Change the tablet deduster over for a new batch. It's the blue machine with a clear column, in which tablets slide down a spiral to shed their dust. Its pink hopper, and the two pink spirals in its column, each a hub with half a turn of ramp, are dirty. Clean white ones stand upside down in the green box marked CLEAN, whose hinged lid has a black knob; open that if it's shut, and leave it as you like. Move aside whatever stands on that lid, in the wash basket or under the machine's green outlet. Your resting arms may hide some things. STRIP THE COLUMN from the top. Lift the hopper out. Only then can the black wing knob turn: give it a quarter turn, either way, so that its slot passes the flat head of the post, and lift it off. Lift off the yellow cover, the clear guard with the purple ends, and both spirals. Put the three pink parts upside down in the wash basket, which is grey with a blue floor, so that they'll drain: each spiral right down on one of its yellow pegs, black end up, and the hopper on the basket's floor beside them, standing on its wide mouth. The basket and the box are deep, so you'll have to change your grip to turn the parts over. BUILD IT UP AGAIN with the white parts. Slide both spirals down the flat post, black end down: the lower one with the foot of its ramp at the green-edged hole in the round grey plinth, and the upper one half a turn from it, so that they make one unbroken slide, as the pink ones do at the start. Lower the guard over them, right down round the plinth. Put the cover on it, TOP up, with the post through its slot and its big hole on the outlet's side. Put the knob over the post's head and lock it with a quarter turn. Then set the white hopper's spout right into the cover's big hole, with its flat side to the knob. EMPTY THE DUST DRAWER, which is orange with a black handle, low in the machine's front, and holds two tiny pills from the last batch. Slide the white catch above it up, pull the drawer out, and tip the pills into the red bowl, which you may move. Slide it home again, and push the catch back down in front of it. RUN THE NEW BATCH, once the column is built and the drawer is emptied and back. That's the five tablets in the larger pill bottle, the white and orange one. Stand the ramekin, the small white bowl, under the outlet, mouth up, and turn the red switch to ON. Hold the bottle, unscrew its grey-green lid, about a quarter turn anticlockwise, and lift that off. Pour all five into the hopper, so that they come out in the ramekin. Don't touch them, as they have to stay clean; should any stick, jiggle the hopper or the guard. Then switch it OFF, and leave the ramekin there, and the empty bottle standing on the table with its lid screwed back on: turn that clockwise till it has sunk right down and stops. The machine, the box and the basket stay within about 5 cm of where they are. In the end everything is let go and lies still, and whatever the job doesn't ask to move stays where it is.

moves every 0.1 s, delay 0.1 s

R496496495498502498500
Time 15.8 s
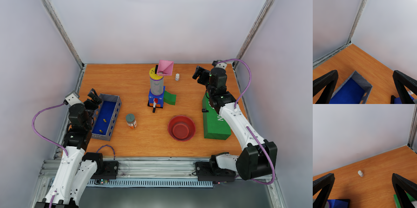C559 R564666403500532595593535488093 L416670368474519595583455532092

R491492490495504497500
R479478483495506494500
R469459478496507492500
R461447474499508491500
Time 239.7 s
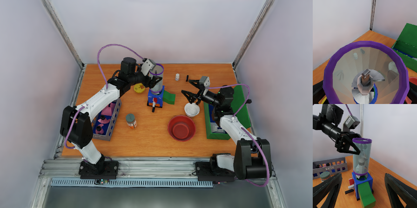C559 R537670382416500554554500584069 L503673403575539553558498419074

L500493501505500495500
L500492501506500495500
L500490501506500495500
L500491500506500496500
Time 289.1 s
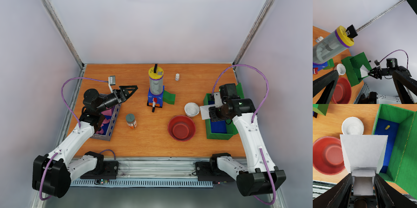C559 R570689351493592539598499520033 L479659368585497552522412459091

R416462533543479520500 L513514483455481469500
R416456533543478524500 L511514486463485475500
R415450533544477527500 L509513490471488480500
R418448531541477529500 L501511500481490488500
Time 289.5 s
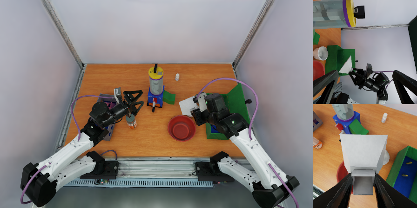C559 R546684355465571561588503547033 L487661358580498560500400496091

R420446526540476530500 L497509505489491493500
R424445521537475529500 L495506507494494496500
R427445517535474529500 L497504505497496498500
R436454514529477525500 L499502503498498499500
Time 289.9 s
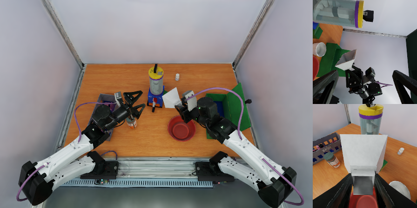C559 R526678361439542567575505565033 L487663358575500566493401508091

R444462510524480522500 L500502502
R462467504519486517500 L500502501
R475468500515490513500
R486471498512494510500 L501502500
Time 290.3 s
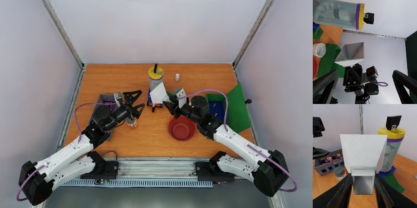C559 R512675365424523561564505577033 L486663359574500567492401509091

R490475497510495508500
R491481497507496506500
R492485497506497505500
R493488498505497504500
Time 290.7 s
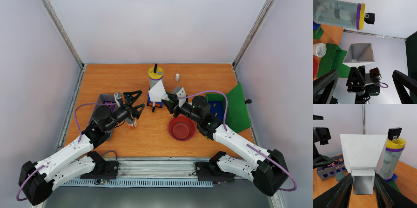C559 R511671365422516560561504579033 L487663359574500567492401509091

R495491499504498503500
R498495501502499502500
R499498501
hold
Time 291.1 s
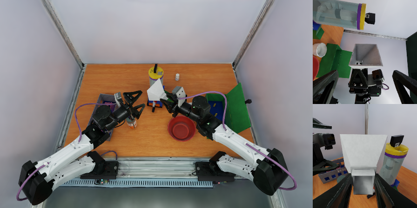C559 R509668364420511559559503581033 L487664359574501567492401510091

R501502501
R501502501
R501502500
R501502500
R501502500
R501502500
R501502500
R501502500
R501502500
R501502500
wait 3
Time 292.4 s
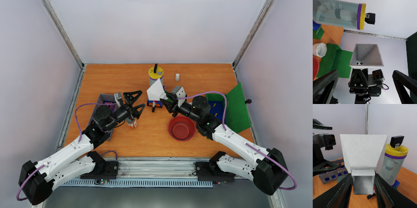C559 R509668364420511559559503581033 L487664359574500567492401510091

hold
hold
hold
hold
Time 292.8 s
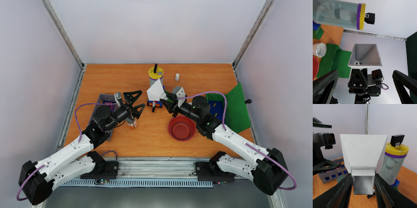C559 R509669364420512558559503581033 L487663359574500567492401509091

hold
R495498497
R490497494500502501500
R484497488
R480496485
R481496486500502501500
R482497487500502501500
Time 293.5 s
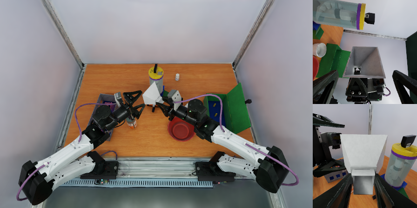C559 R504669359418512556557502582033 L487663359574500567492401509091

R489496494500503501500
R494496500500503502500
R499496505500504502500
R500495506500503502500
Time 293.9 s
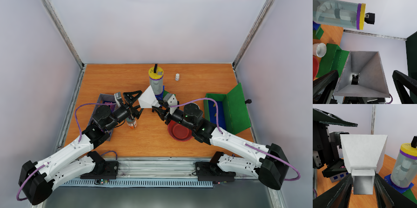C559 R500669355418513556556502583033 L487663359574500567492401509091

R499495505500503502500
R498495504
R498495504
R498493502
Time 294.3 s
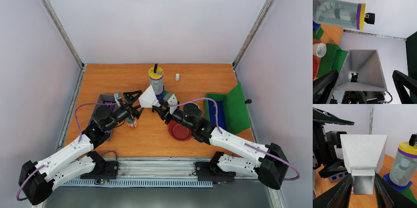C559 R500670356419514558558503581033 L487663359574500567492401509091

R499491501
R499491500
R499492500
R499493499
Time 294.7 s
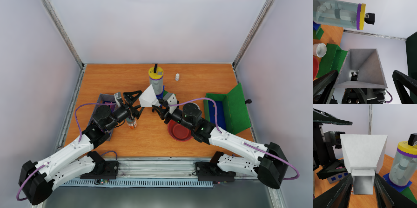C559 R500670356420513558559503581033 L487663359574500567492401509091

R499493499
R499494500
R500495500
hold
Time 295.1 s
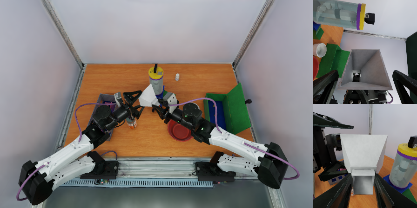C559 R500668356419511558559503581033 L487663359574500567492401509091

hold
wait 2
L500500500500500500494
L500499500500500499494
L500500500500500500489
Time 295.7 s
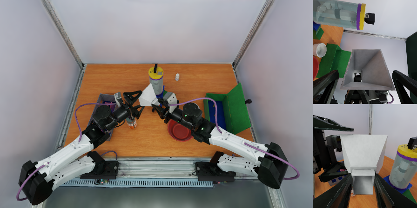C559 R500668356419511558559503581033 L487663359574500567492401509088

L500500500500500500489
L500500500500500500489
L500500500500500500489
L500500500500500500489
